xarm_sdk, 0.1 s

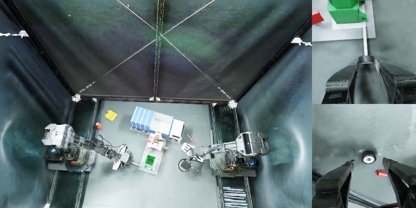R 52 -262 29, 21 -13 -97, 54 84 0, 45. L -31 138 27, -19 -68 -71, -96 27 1, 27. Camera -218 11 1257, 44 -2 -90, 3 -100 3
right.set_servo_cartesian([51.6, -262.1, 29.2, 179.7, 14.3, 146.9])
right.set_gripper_position(605)
left.set_servo_cartesian([-31.3, 137.5, 26.9, 179.5, -45.0, -105.2])
left.set_gripper_position(366)

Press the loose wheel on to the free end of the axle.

right.set_servo_cartesian([54.8, -264.1, 21.3, 179.5, 14.7, 146.3])
right.set_gripper_position(587)
left.set_servo_cartesian([-31.3, 137.8, 26.7, 179.5, -44.9, -105.2])
left.set_gripper_position(0)
